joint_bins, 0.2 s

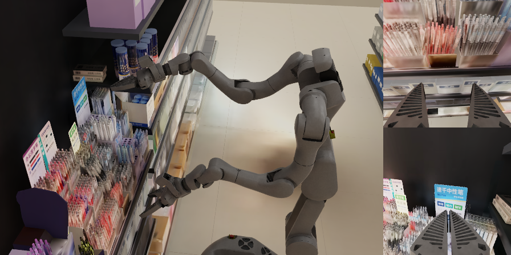R joints -24 -1 -10 -90 6 -60 13, 722 -53 458, 90 36 -26, 37 -93 1, 4. L joints 68 0 1 -102 0 55 -1, 524 224 24, 76 -1 -65, -2 -100 -1, 119. Base. Camera 89 1535 1385, 14 -81 -56, -99 -17 0

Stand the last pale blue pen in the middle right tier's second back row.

111 121 131 99 129 120 131 0 128 128 128 128 128 128 128 252 128 128 128
